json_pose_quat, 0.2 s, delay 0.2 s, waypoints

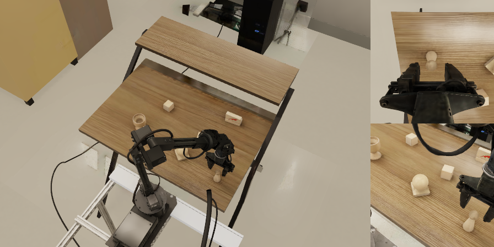R 202 -134 78, 0 1 -100, 2 100 1, 39. Camera -331 -321 1102, 50 29 -81, 50 -86 0
{"arm": {"position": [0.202, -0.134, 0.078], "rotation": [0.001, 0.011, 1.000, 0.006], "gripper": 0.039}}

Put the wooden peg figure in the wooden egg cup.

{"arm": {"position": [0.201, -0.136, 0.064], "rotation": [0.000, 0.009, 1.000, 0.002], "gripper": 0.038}}
